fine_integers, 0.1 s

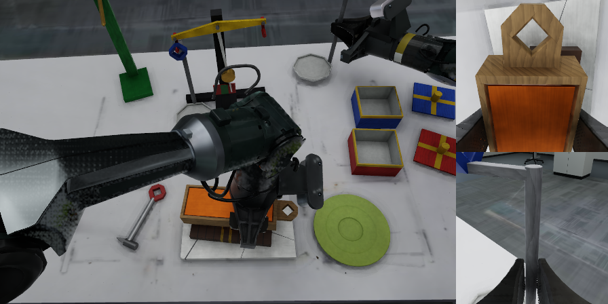R 588 -219 112, 74 65 -19, 66 -75 -3, 9. L 215 -6 71, 1 10 -99, -99 12 0, 59. Camera 17 -2 569, 52 5 -85, -2 -100 -7
58809,-21917,11184,-19977,-7202,-16220,886,21540,-621,7099,-20238,22943,1055,5912

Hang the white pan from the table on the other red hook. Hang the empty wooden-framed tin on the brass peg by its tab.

58701,-21830,11911,-19697,-7475,-16416,0,21530,-628,7098,-20228,22945,1044,4870
